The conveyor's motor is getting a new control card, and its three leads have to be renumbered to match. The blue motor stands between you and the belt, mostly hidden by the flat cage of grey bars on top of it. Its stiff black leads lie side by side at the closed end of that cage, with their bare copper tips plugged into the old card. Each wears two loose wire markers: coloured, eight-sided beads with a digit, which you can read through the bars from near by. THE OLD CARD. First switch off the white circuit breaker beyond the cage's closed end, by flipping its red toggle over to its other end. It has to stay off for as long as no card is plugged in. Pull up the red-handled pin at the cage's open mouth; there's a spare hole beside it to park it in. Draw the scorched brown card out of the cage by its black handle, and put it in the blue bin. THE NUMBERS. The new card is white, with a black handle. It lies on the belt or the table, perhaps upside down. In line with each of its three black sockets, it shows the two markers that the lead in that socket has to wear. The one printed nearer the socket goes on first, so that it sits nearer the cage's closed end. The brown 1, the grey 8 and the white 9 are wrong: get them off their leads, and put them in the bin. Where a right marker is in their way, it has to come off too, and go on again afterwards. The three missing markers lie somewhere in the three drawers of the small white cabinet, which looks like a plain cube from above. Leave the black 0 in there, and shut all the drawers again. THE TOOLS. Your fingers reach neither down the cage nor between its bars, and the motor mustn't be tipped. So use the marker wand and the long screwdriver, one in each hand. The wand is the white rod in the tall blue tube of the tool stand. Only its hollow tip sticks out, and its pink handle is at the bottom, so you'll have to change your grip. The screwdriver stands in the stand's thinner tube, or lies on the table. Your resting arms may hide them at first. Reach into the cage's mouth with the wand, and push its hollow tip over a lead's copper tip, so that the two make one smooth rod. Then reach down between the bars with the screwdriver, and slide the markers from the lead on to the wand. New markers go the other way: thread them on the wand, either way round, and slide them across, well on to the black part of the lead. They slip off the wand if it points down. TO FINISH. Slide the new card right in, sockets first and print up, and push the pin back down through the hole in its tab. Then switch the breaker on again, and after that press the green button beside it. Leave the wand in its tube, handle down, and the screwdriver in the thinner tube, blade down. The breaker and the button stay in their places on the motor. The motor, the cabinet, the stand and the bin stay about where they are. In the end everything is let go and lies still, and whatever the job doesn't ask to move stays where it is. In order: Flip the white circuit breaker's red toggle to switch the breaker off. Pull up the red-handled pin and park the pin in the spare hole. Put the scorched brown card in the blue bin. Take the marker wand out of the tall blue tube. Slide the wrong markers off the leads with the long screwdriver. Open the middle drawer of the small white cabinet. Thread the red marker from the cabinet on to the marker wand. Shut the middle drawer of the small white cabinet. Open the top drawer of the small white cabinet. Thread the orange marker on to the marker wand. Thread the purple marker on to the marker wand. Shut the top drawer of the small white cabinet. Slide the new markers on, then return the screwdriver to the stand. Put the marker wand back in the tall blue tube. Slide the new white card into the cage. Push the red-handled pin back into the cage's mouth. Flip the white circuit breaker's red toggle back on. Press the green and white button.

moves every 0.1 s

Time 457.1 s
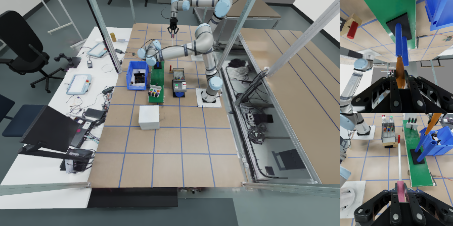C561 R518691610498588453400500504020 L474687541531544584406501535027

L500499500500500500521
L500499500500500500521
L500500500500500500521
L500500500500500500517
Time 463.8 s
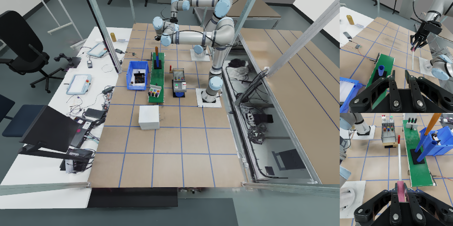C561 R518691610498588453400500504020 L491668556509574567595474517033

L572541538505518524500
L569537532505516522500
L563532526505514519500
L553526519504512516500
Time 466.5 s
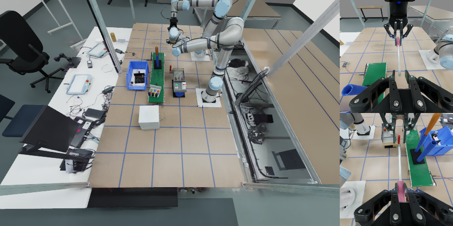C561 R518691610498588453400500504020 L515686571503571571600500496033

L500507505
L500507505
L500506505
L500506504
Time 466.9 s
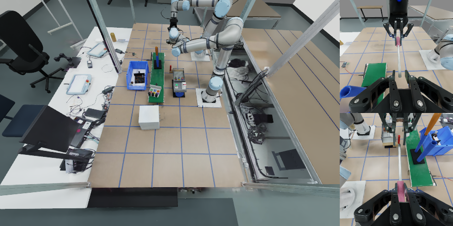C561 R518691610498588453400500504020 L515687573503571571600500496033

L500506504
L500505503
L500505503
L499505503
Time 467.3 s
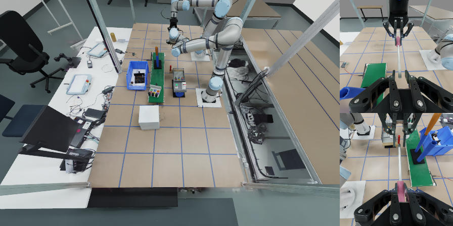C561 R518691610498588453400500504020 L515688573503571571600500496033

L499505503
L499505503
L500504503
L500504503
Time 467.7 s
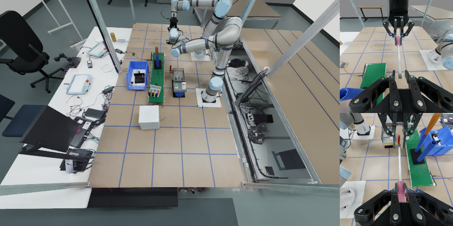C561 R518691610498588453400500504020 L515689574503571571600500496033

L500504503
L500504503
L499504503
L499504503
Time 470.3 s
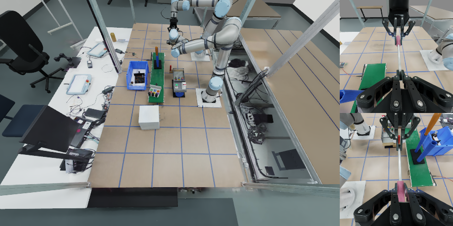C561 R518691610498588453400500504029 L515691575503570571600500496010

R500500500500500500519
hold
hold
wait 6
R500480511
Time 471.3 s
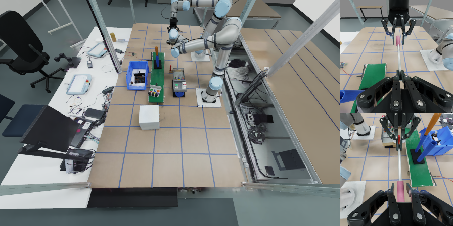C561 R518691610498588453400500504040 L515691575503571571600500496010

R500461522
R501441532
R501429538
R502442531
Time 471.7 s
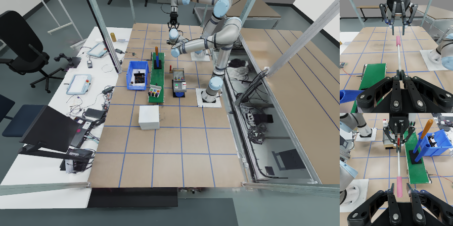C561 R517682616498588453400500504040 L515690575503571571600500496010

R502459521
R501476512
R501488506
R500494503
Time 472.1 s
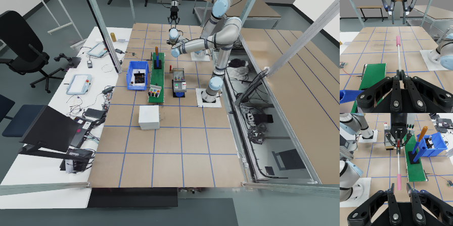C561 R518672621498588453400500504040 L515690575503571571600500496010

R500497502
hold
hold
hold
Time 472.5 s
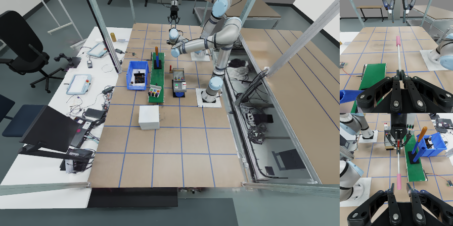C561 R518671621498588453400500504040 L515690575503571571600500496010

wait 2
L499489499495505504490
L499477499491509509490
L499466499486514514490
L500457499483516517490
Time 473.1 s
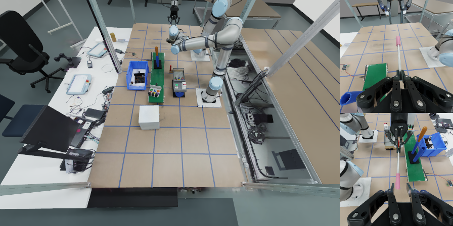C561 R518671621498588453400500504040 L515687575502575566599506490010

L501453499481518519490
L501451498480519519490
L501450498480519519490
L501450498480519519490
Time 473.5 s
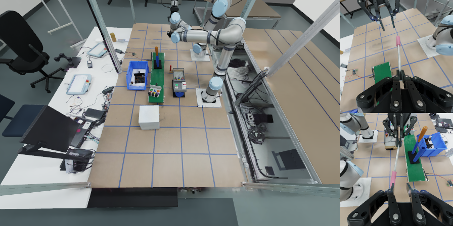C561 R518671621498588453400500504040 L515676575499585553595518473010

L500450498480520520490
L500450498479520520490
L500450499479520520490
L500451499479519520490
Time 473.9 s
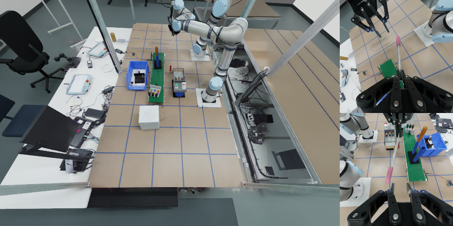C561 R518671621498588453400500504040 L515663574491592539585527455010

L500451499479519519490
L499451499479519519490
L499451499479519519490
L499451499479520519490
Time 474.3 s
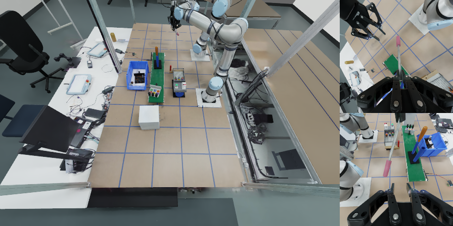C561 R518671621498588453400500504040 L515651574481595525571531437010

L499463499484515515490
L500475500489510510490
L500486500494506506490
L500494500497503503490
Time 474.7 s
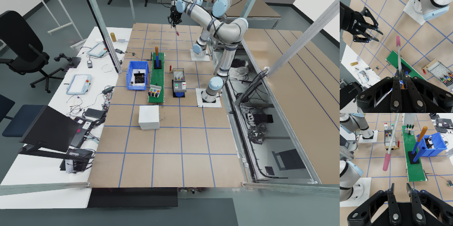C561 R518671621498588453400500504040 L514644574474595517561530427010

L500498500
hold
hold
L497501500499501501490
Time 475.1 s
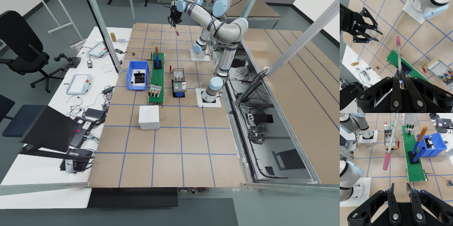C561 R518671621498588453400500504040 L514644574473595517560530426010

L487502499497504504490
L473502498495509509490
L457502495491514515490
L442501492487519520490
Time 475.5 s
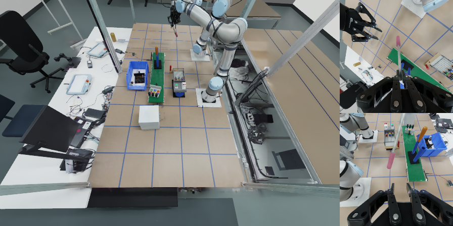C561 R518671621498588453400500504040 L509644574467593515553531421010

L430501488482523524490
L423500485478525526490
L420498481474525527490
L422495479472524527490
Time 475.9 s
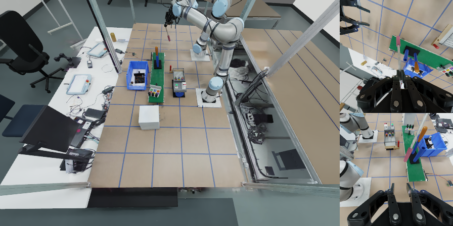C561 R518671621498588453400500504040 L494644571453588509533527409010

L427494477472521525490
L436493477473518522490
L448493479477514518490
L462495484482510513490
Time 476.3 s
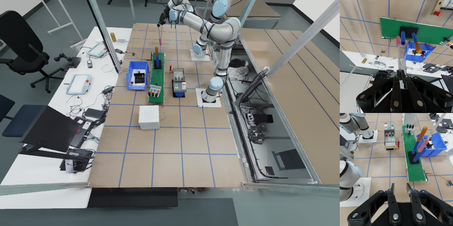C561 R518671621498588453400500504040 L476642566435576499510508401010

L476497489488506508490
L486499493493503504490
L492500496497501502490
L496501497
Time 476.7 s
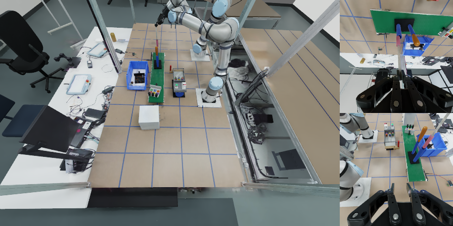C561 R518671621498588453400500504040 L472641564431572496506500400010

L497500498
L498500499
hold
hold
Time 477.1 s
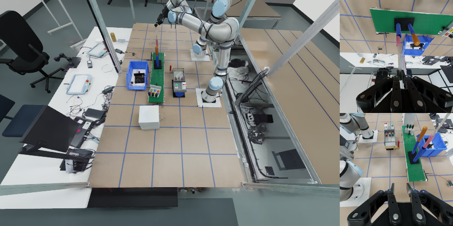C561 R518671621498588453400500504040 L471641563431572496506500400010

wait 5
L501501499
L501502499
L500503498499500501490
L500502498
L500501498
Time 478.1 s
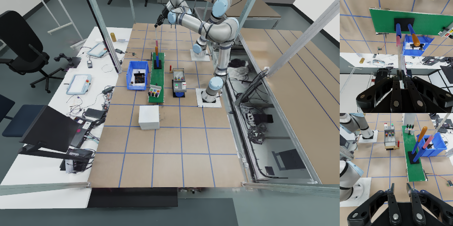C561 R518671621498588453400500504040 L471642563431572495507500400010

L500501497
L501501498
L501500498
L501500498500499501490
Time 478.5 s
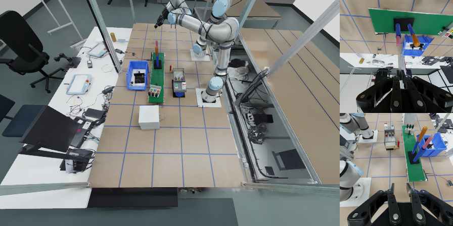C561 R518671621498588453400500504040 L471643563431572495507500400010

L501499498
L501500498
L501500499
L501500499
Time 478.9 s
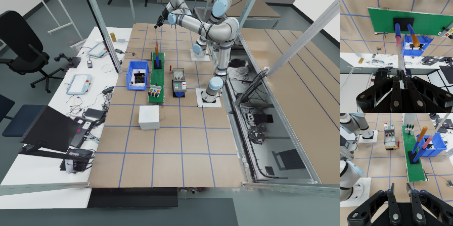C561 R518671621498588453400500504040 L471644562431572494508500400010

L501501499
hold
hold
L501500499
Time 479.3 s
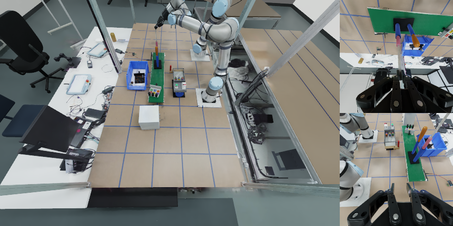C561 R518671621498588453400500504040 L471645562431572494508500400010

L501500499
L501500499
L501501500
L501501500
